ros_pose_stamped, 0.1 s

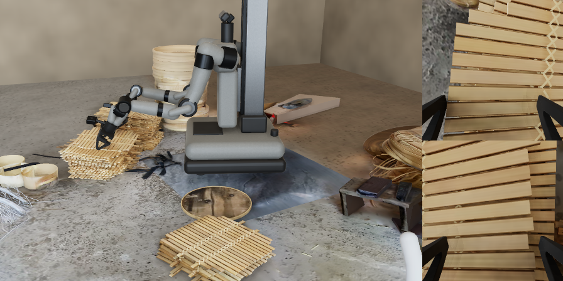R 628 -80 175, 57 15 -81, -10 -96 -25, 90. L 642 172 191, 56 -20 -80, 0 -97 24, 90. Base. Camera 187 2126 908, -4 -94 -34, -100 4 0
right_pose: {position: {x: 0.6276, y: -0.0799, z: 0.1753}, orientation: {x: -0.947, y: 0.083, z: -0.293, w: 0.105}}
right_gripper: {position: 0.0900}
left_pose: {position: {x: 0.6419, y: 0.1720, z: 0.1913}, orientation: {x: 0.949, y: 0.034, z: 0.292, w: 0.115}}
left_gripper: {position: 0.0900}
base: {forward: 0.0000, left: 0.0000, turn_left: 0.000}

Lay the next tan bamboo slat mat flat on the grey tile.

right_pose: {position: {x: 0.6283, y: -0.0615, z: 0.1811}, orientation: {x: -0.945, y: 0.077, z: -0.292, w: 0.128}}
right_gripper: {position: 0.0893}
left_pose: {position: {x: 0.6423, y: 0.1450, z: 0.1930}, orientation: {x: 0.945, y: 0.025, z: 0.289, w: 0.148}}
left_gripper: {position: 0.0891}
base: {forward: -0.0042, left: 0.0009, turn_left: -0.001}
